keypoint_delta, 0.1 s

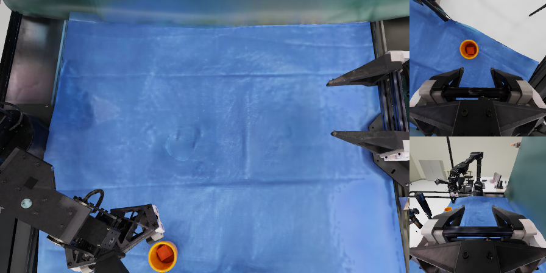R 186 390 138, -100 2 1, 1 -3 100, 69. L -155 551 -67, 10 97 -24, -91 0 -41, 69. Camera 680, -3 97 24, 100 4 0

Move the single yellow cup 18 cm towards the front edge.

L491501511494500498502502503
